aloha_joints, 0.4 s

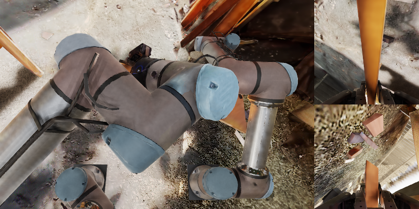R joints -91 -144 -70 -139 75 -129, 425 -487 179, -96 -24 -13, 5 -62 79, 25. L joints -137 -76 -84 -113 140 -127, 292 69 649, 54 55 -64, -84 32 -43, 24. Camera 17 -4 1076, 37 -4 -93, 0 -100 5
[-2.385, -1.321, -1.466, -1.973, 2.439, -2.220, 0.28, -1.585, -2.508, -1.220, -2.426, 1.304, -2.247, 0.28]

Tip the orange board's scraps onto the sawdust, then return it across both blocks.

[-2.296, -1.226, -1.606, -1.769, 2.415, -2.041, 0.00, -1.580, -2.501, -1.228, -2.424, 1.335, -2.213, 0.00]
